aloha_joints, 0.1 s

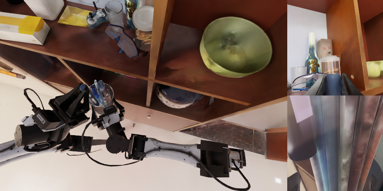R joints 87 131 99 30 55 10, 169 196 224, 85 53 -1, 52 -84 -15, 82. L joints -64 39 27 51 -18 17, 155 197 428, 60 -54 60, -64 -77 -5, 19. Camera 43 25 781, 30 2 -95, 8 -100 0
[-1.121, 0.678, 0.473, 0.884, -0.309, 0.302, 0.19, 1.515, 2.284, 1.730, 0.530, 0.959, 0.173, 0.84]

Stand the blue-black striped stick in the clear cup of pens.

[-1.120, 0.644, 0.376, 0.922, -0.296, 0.288, 0.06, 1.513, 2.287, 1.734, 0.529, 0.966, 0.171, 0.66]
